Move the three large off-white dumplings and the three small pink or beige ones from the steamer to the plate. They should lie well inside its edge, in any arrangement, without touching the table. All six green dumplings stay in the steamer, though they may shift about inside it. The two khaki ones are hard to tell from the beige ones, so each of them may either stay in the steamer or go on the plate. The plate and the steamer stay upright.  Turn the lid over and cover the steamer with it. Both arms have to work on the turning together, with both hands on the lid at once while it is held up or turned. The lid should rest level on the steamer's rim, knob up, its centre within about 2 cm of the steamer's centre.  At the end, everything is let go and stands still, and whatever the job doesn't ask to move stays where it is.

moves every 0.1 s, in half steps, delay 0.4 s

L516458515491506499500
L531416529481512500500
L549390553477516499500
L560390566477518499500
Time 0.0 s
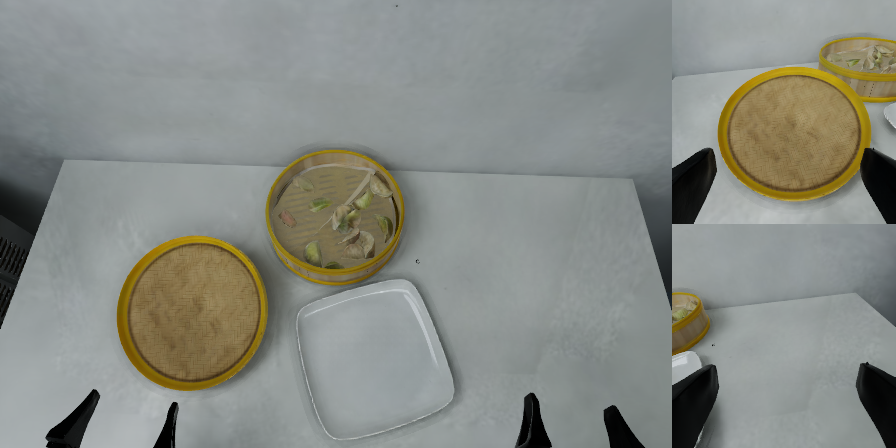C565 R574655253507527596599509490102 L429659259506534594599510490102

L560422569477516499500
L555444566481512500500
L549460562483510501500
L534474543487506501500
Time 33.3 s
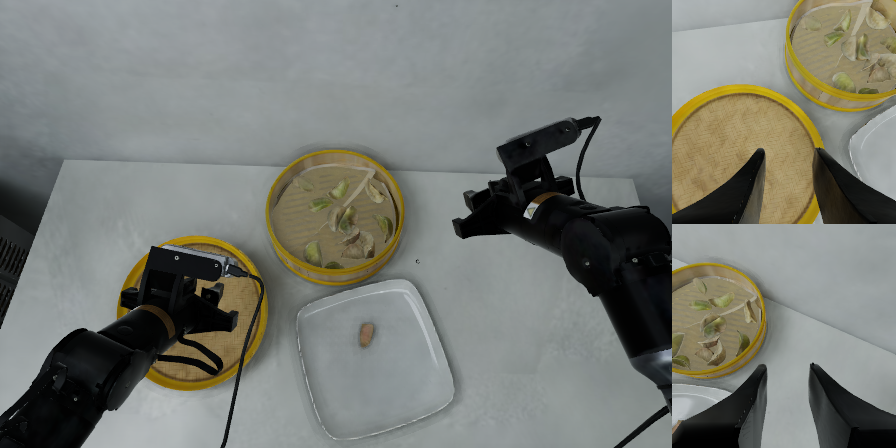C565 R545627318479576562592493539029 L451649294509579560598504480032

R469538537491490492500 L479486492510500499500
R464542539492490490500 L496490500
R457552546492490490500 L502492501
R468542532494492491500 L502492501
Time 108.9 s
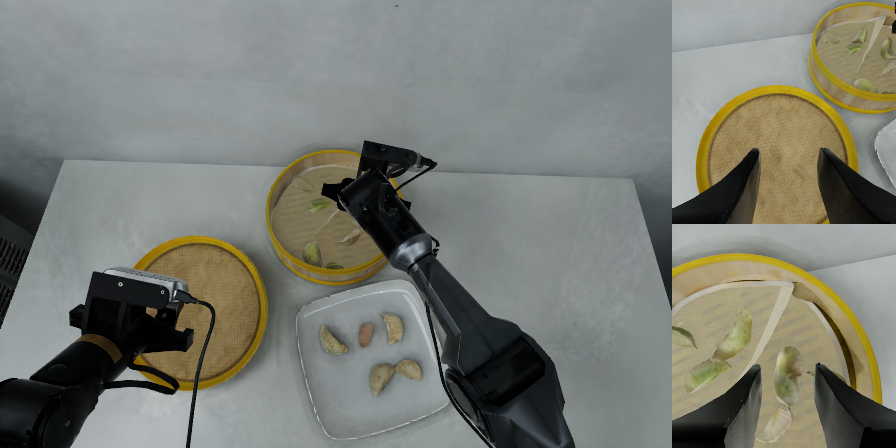C565 R510670341501588548598509480037 L439645290507572569598507482037

R577456483498494499500
R553474491
R551474487502494501500 L519494522495508504500
R555470480503494502500 L537488542492514509500
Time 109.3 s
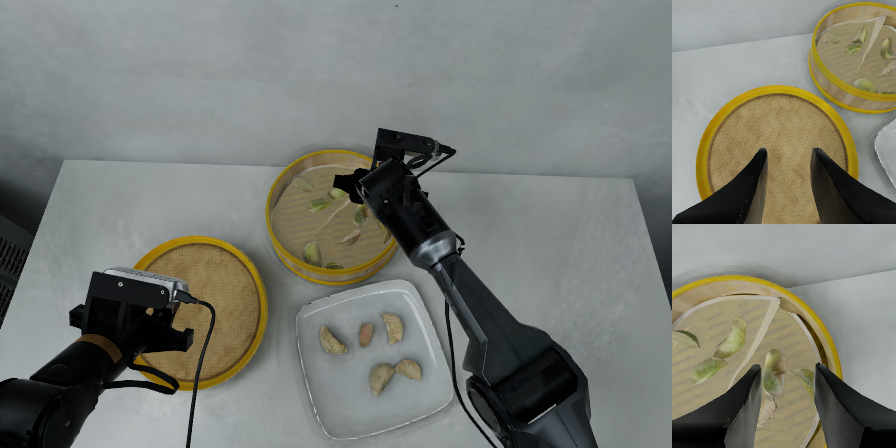C565 R516659339500587550598509483037 L439645290507572569598507482028

R565464475504492500500 L551486558488520511500
R549472486504494500500 L537496538489518510500
R551474480504494500500 L541504536490520512500
R554478471504494500500 L551506539487522513500
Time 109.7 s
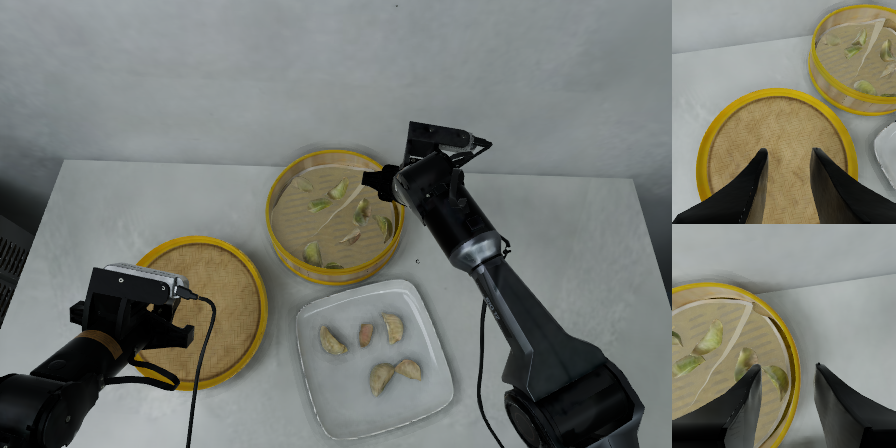C565 R527653336500587549599509485037 L441643294508573568598508480028

R566474464504494500500 L563506550487524513500
R548478476 L544506535491518511500
R548482473 L545512531491518511500
R551484464504496500500 L553516536489520514500
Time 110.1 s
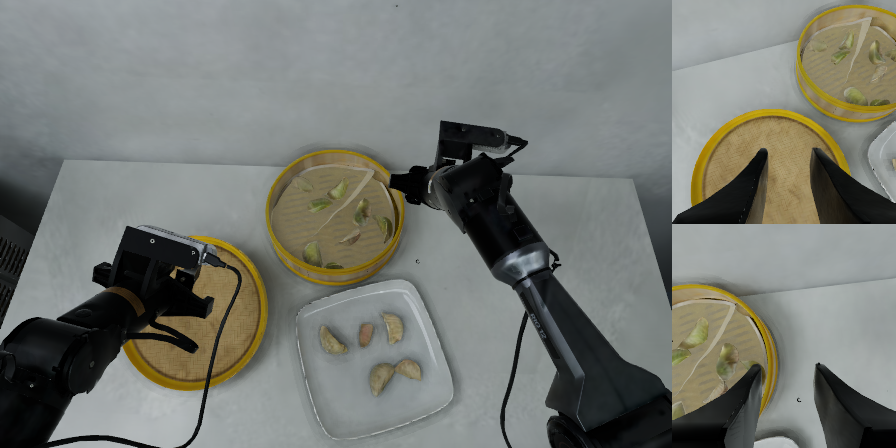C565 R536647332499586551599509488037 L449642302511576564595512470028

R562482454506496499500 L565518544488524516500
R546486468506496502500 L547516527490518512500
R544488464507496500500 L548522526491520511500
R547492456507496500500 L556526528490522512500
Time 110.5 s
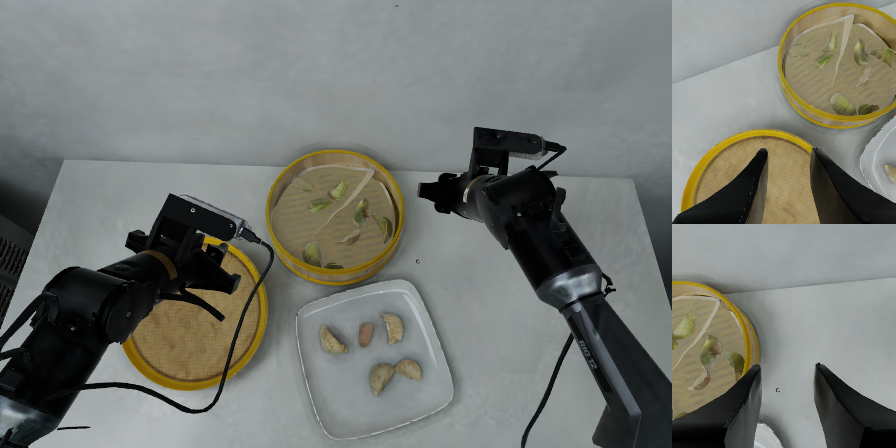C565 R544643327498585553599509490037 L456642308513579560591514461028

R556492445507496500500 L568530534489526514500
R541494462506498499500 L551524521491518511500
R538496458506498499500 L551528516491518511500
R541500450508498498500 L558532518490520512500
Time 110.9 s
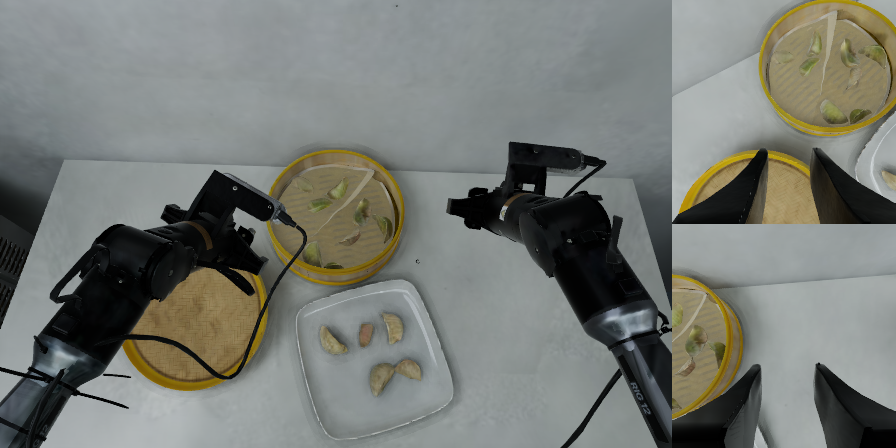C565 R553640320498583555599508492037 L465644315515583555586517452028

R551502438508498498500 L570540521489524514500
R537502457506498499500 L550532511492520512500
R533506455507498497500 L550538508492518512500
R536510447509498496500 L555542511492518512500
